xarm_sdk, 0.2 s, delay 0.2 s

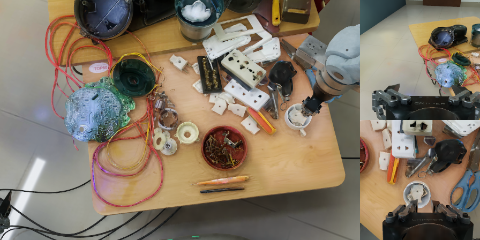R 415 -334 65, -2 0 -100, 67 -74 -1, 26. L 300 347 249, 79 -18 -59, -25 -97 -4, 104. Camera 132 8 1073, 28 -4 -96, -14 -99 0
right.set_servo_cartesian([414.7, -334.1, 65.0, -179.2, 0.7, 42.2])
right.set_gripper_position(215)
left.set_servo_cartesian([300.2, 346.9, 248.8, -176.5, -53.7, -17.4])
left.set_gripper_position(850)

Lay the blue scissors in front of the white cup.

right.set_servo_cartesian([471.1, -361.6, 69.4, -180.2, 0.3, 33.7])
right.set_gripper_position(212)
